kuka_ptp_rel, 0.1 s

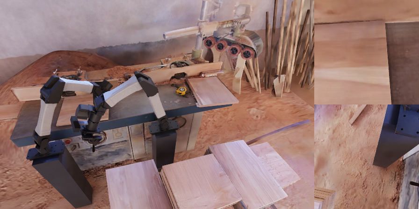R joints 97 105 83 -36 -4 -7, -58 66 108, -14 51 -85, 97 26 0, 74. L joints -55 123 88 -32 -31 -42, 311 19 22, 61 3 -79, -9 -99 -10, 73. Camera -708 -130 927, 70 -18 -69, -25 -97 0

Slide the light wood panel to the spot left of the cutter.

R: PTP_REL {A1 -0.07, A2 0.19, A3 0.01, A4 0.15, A5 -0.08, A6 -0.01}
R: GRIP(72.8)
L: PTP_REL {A1 0.30, A2 -0.85, A3 -0.55, A4 0.93, A5 0.51, A6 0.42}
L: GRIP(72.7)
